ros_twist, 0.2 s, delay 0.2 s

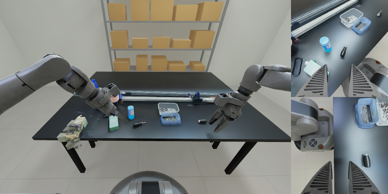R 356 -371 79, 1 26 -97, 100 -3 0, 52. L 381 163 129, 35 -35 -87, -70 -72 0, 71. Base. Camera -120 26 596, 84 0 -55, 0 -100 0

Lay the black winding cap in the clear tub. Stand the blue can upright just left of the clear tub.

right_twist: {linear: {x: 0.000, y: 0.000, z: 0.000}, angular: {x: 0.00, y: 0.00, z: 0.00}}
right_gripper: {position: 0.052}
left_twist: {linear: {x: 0.000, y: 0.000, z: 0.000}, angular: {x: 0.00, y: 0.00, z: 0.00}}
left_gripper: {position: 0.070}
cmd_vel: {linear: {x: 0.051, y: -0.005}, angular: {z: 0.00}}
